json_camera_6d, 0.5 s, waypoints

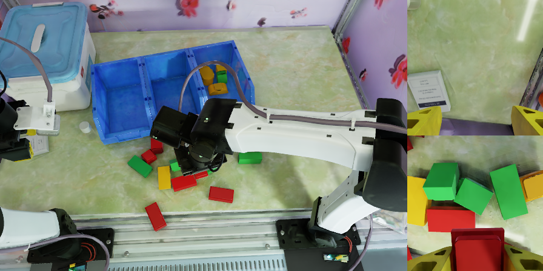R -17 67 650, -12 30 95, 94 -27 20, 31. L -400 18 610, 0 51 86, 21 84 -50, 51. Camera 707, 0 -50 -87
{"right": {"position": [-0.017, 0.067, 0.650], "rotation": [-0.314, -0.916, 0.249, 0.942, -0.268, 0.203], "gripper": 0.031}, "left": {"position": [-0.400, 0.018, 0.610], "rotation": [0.978, -0.182, 0.104, 0.210, 0.843, -0.495], "gripper": 0.051}}

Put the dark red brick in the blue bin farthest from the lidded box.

{"right": {"position": [0.039, -0.098, 0.680], "rotation": [-0.213, -0.933, 0.292, 0.945, -0.121, 0.303], "gripper": 0.000}, "left": {"position": [-0.400, 0.018, 0.610], "rotation": [0.978, -0.182, 0.104, 0.210, 0.842, -0.496], "gripper": 0.051}}
